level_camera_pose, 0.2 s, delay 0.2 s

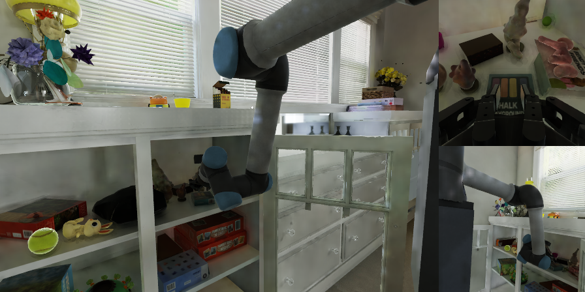R -73 283 947, -20 58 79, 97 0 25, 30. Camera 349, 0 11 99, 100 2 0
R482571487480558579597500525030

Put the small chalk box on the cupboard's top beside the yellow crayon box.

R477574505479558579597500526030
